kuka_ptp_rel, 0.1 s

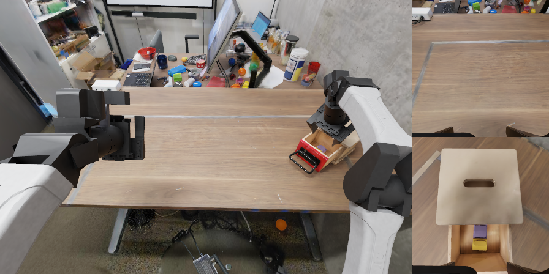R joints -9 134 135 -68 24 42, 498 -375 136, 28 -46 -84, -83 -56 2, 74. L joints -1 71 73 -40 -1 0, 341 247 247, 78 0 -63, -1 -100 -1, 74. Camera 17 39 642, 69 1 -73, 1 -100 0

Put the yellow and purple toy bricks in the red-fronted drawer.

R: PTP_REL {A1 0.36, A2 -0.49, A3 -0.45, A4 -0.09, A5 0.20, A6 0.13}
R: GRIP(73.8)
